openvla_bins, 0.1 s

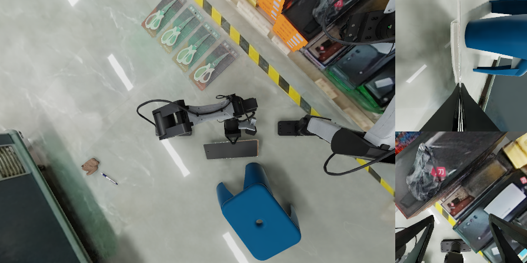R 454 -281 448, 18 -48 86, 98 0 -21, 98. L 167 46 767, 21 77 60, -10 63 -77, 3. Camera 853, -21 4 -98

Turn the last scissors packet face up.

128 128 128 128 128 128 255 128 128 128 128 128 128 0
